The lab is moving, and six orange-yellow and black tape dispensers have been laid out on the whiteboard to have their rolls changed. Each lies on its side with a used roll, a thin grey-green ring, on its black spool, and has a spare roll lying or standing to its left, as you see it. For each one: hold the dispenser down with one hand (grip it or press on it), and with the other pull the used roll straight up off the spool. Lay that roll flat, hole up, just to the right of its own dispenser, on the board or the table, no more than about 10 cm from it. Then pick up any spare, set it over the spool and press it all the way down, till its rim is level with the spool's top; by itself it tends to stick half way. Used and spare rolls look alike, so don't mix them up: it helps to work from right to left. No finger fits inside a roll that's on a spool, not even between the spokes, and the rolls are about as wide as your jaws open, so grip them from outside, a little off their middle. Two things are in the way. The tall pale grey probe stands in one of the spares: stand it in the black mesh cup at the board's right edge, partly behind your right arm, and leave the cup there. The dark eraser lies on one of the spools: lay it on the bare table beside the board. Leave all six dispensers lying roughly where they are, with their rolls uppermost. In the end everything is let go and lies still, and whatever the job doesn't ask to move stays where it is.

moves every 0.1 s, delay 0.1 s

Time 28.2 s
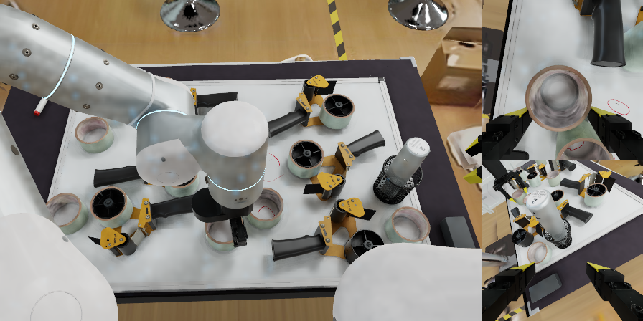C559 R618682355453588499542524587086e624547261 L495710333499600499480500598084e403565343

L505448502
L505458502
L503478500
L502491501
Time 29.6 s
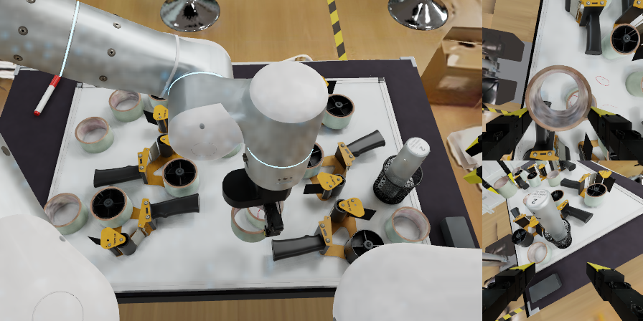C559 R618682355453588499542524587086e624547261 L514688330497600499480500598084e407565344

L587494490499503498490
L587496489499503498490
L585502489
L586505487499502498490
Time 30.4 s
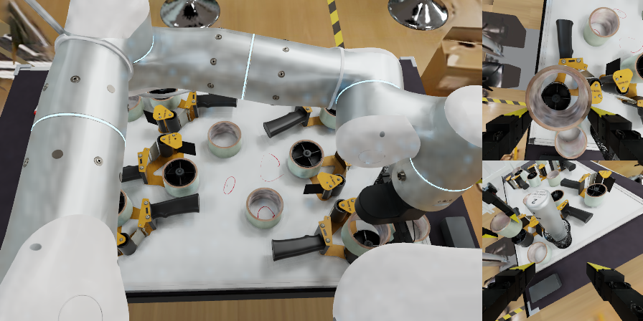C559 R618682355453588499542524587086e624547261 L570692322496600499486500599084e455603362

L509507499
L503503500
hold
hold
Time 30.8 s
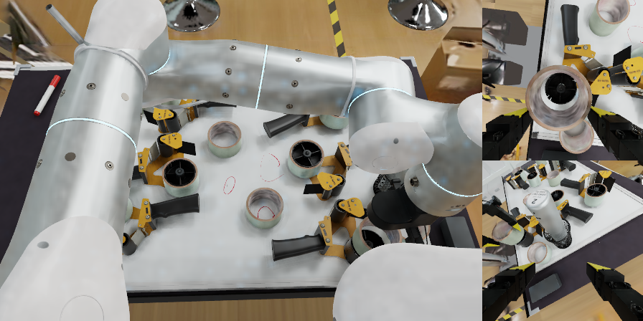C559 R618682355453588499542524587086e624547261 L574694321497600498485502599084e459608361

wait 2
L498505501
L496509501
L495511501
L496510501
L498508501
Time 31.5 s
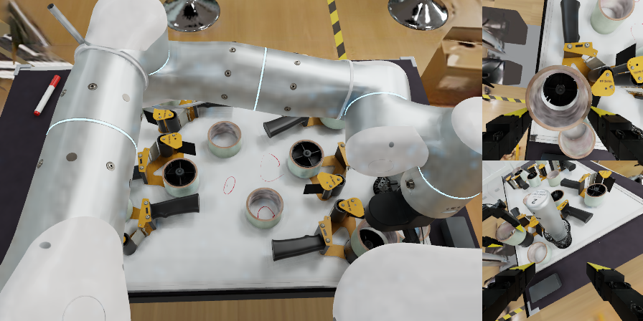C559 R618682355453588499542524587086e624547261 L574697321497600498485502599084e459608361

L498507500
L498507500
L499507500
L499508499
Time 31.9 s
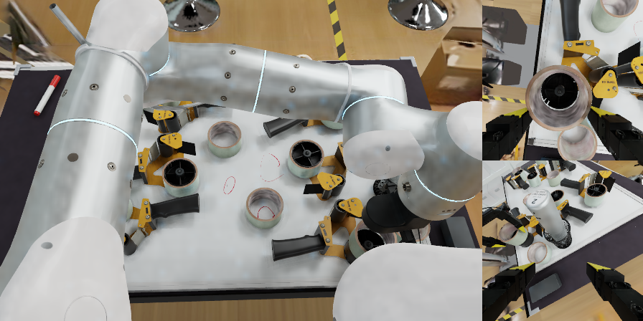C559 R618682355453588499542524587086e624547261 L574700321497600498485501599084e459608361

L499508499
L498511499
L499514500
L498518500
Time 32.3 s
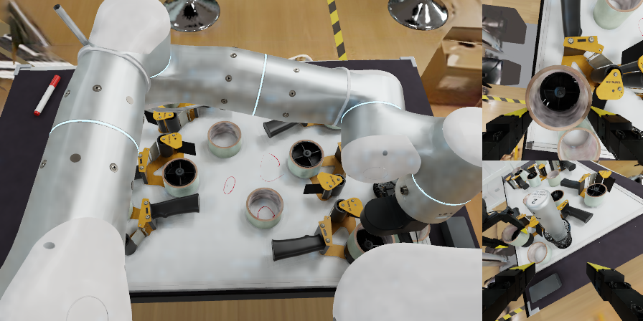C559 R618682355453588499542524587086e624547261 L574703321497600498485501599084e460609361

L498519499
L498517499
L498514499
L498510500
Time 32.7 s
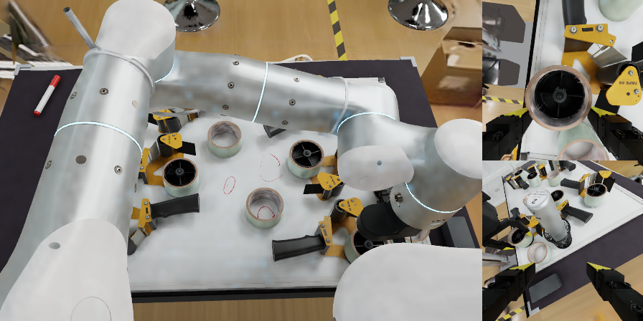C559 R618682355453588499542524587086e624547261 L573709321497600498485501599084e460611361

L498508500
L499507500
L499507500
L499505500
